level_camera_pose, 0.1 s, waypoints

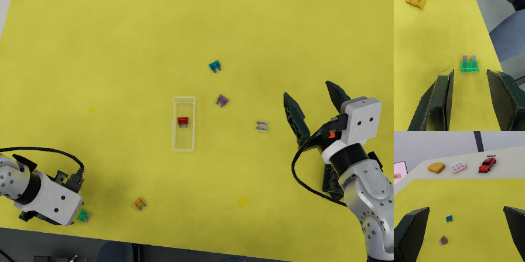R 167 832 238, -40 21 89, 89 31 33, 72. L -202 964 75, 49 83 -26, -44 -1 -90, 30. Camera 992, 0 98 21, 100 0 0
R542708309460521589589531533072 L450741269549583474456499410030

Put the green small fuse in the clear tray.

R542708310459521589589532533072 L450741269550583474455499411031
